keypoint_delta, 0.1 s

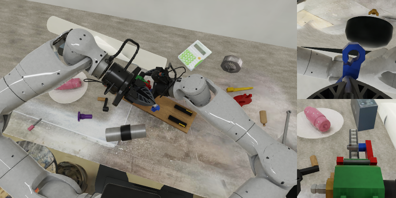R -22 767 391, -75 52 40, 47 0 88, 89. L 9 582 234, 79 40 -47, 42 21 89, 11. Camera 965, 0 92 39, 100 0 0

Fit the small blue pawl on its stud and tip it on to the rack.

R500500500498500496502500504 L458528533519475526535476543
